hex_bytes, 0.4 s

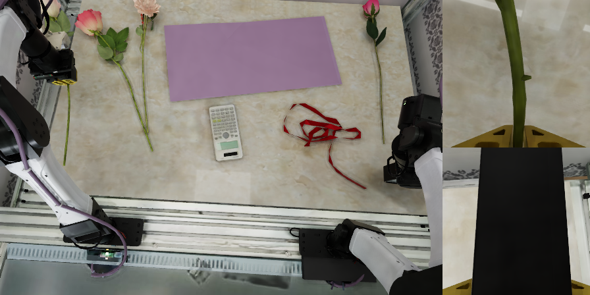R 462 649 142, 60 80 -6, -12 2 -99, 41. L -403 677 389, 1 100 -3, 98 0 18, 4. Camera 796, 1 96 29, 100 -1 0

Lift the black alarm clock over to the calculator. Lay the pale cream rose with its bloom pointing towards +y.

8067FE7FC8077FC806FFF8058028017FD7F87FEFFF
